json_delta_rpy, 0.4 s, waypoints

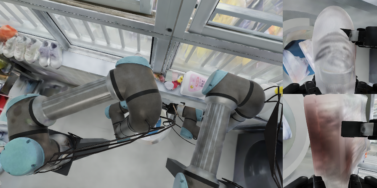R 404 -21 18, 8 91 -41, -5 41 91, 42. L 319 -12 24, 1 -44 -90, 1 -90 44, 62. Camera 155 3 1097, 26 7 -96, 27 -96 0

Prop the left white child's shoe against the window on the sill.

{"right": {"grip": 0.94}, "left": {"grip": 0.25}}
